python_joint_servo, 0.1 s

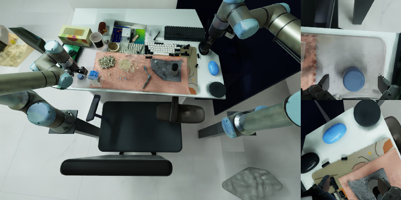R joints 108 -92 103 -102 -90 -41, 409 -320 244, 0 1 -100, -86 51 0, 87. L joints 55 -97 145 -139 -91 -34, 328 524 23, -1 0 -100, 0 100 0, 88. Camera -176 15 957, 33 0 -94, 1 -100 0
right.servo_j([1.879, -1.600, 1.802, -1.785, -1.575, -0.712])
right.gripper.move(0.087)
left.servo_j([0.964, -1.691, 2.534, -2.426, -1.582, -0.592])
left.gripper.move(0.088)

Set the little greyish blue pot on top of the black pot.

right.gripper.move(0.088)
left.servo_j([0.963, -1.668, 2.544, -2.457, -1.581, -0.593])
left.gripper.move(0.084)
